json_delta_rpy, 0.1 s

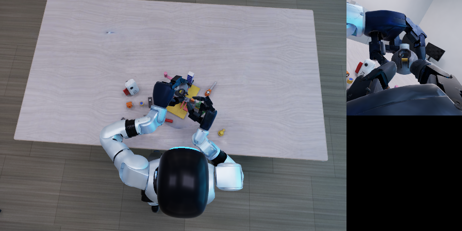R 270 -35 239, 63 77 13, 63 -60 49, 20, tips -16 76 127, -15 103 125, -51 51 53. L 311 -6 238, 39 -75 -54, 72 -12 68, 57, tips 7 49 128, 7 116 135, 43 43 56. Camera 31 27 996, 23 1 -97, 3 -100 0

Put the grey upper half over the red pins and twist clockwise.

{"right": {"position": {"x": -0.4, "y": -0.4, "z": 0.0}, "rotation": {"roll": -0.1, "pitch": -0.1, "yaw": 0.0}, "grip": 0.28}, "left": {"rotation": {"roll": 0.1, "pitch": 0.0, "yaw": 0.1}, "grip": 0.15}}
